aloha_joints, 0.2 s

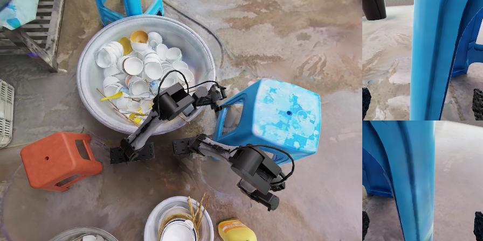R joints -138 120 44 40 -71 -40, -172 -524 301, 44 -88 -21, -88 -46 10, 94. L joints -59 141 64 68 25 9, 232 -367 288, 10 -99 -13, -99 -9 -7, 94. Camera -105 -18 1129, 27 -10 -96, -14 -99 6
[-1.022, 2.454, 1.124, 1.181, 0.440, 0.151, 1.00, -2.403, 2.101, 0.777, 0.695, -1.241, -0.703, 1.00]

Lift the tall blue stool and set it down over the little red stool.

[-1.027, 2.459, 1.135, 1.165, 0.430, 0.148, 1.00, -2.400, 2.110, 0.781, 0.698, -1.265, -0.707, 1.00]
